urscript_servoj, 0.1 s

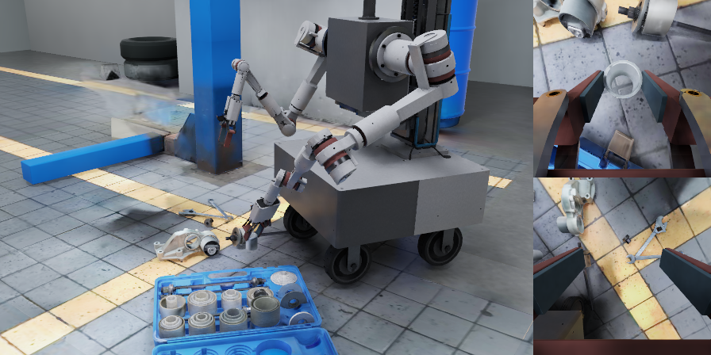R joints 113 -72 -80 -118 21 126 2, 396 -402 360, 28 1 -96, -1 -100 -1, 78. L joints 22 83 38 -88 -36 25 -46, 394 -45 122, 14 -49 -86, -96 -28 0, 42. Camera 935 1620 980, -32 -88 -34, -94 34 0
servoj([1.9767, -1.2632, -1.4044, -2.0621, 0.3608, 2.2051, 0.0310]) # right
rq_move(0) # right
servoj([0.3815, 1.4465, 0.6586, -1.5277, -0.6278, 0.4435, -0.7953]) # left
rq_move(118) # left

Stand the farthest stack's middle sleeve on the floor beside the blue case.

servoj([0.4052, 1.4552, 0.6687, -1.4884, -0.6216, 0.4175, -0.7878]) # left
rq_move(154) # left
